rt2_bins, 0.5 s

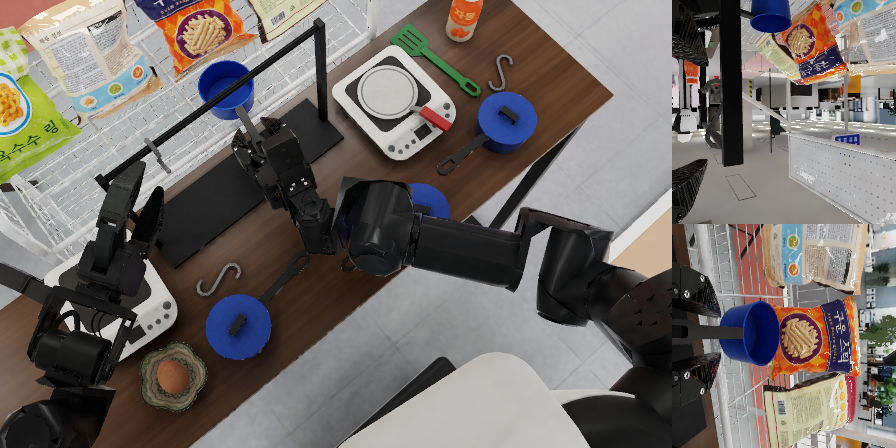R 635 -175 65, 90 -20 -38, -22 -98 0, 37. L 581 1 262, 53 -85 2, -3 0 100, 89. Camera 174 47 1040, 24 -21 -95, -66 -75 0

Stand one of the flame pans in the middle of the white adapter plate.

0 140 126 123 128 128 128 151 122 139 128 128 128 128 9
